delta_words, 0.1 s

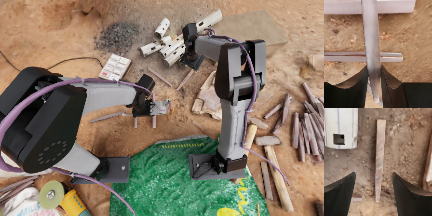R 176 562 485, 31 83 46, 81 2 -58, 59. L -104 593 193, 15 99 0, 2 0 -100, 18. Camera 676, 1 93 36, 100 -1 0

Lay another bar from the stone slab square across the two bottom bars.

R right 5 down 9 near 7 tipnear 1 cw 1 tipright 1 close 1 L right 10 down 20 near 5 tipnear 1 tipright 1 close 18
